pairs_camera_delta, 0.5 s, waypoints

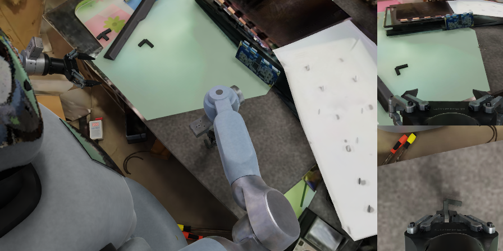R 86 65 1142, 0 41 91, -53 -77 35, 9. L -309 -188 1129, 75 0 66, 34 86 -39, 103. Camera 1100, 0 -41 -91

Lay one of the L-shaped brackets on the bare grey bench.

R: position x=+2 y=+10 z=+17 rotation rx=-0.3 ry=+0.1 rz=+0.0 grip=-9
